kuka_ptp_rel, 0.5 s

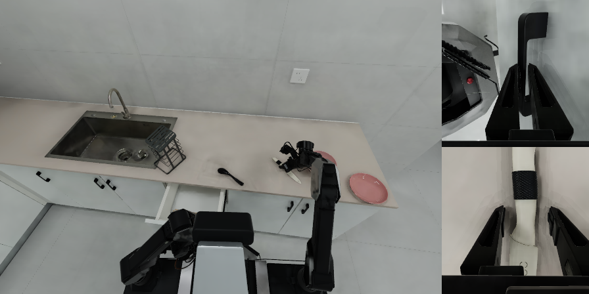R joints -3 141 -104 26 22 -37, 524 -316 16, 45 34 -82, 60 -80 0, 38. L joints -66 139 -12 -39 34 -151, 160 204 -124, 49 21 -85, 87 -8 48, 8. Camera -97 -12 903, 64 4 -76, 4 -100 -2

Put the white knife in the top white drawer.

R: GRIP(0.0)
L: GRIP(0.0)
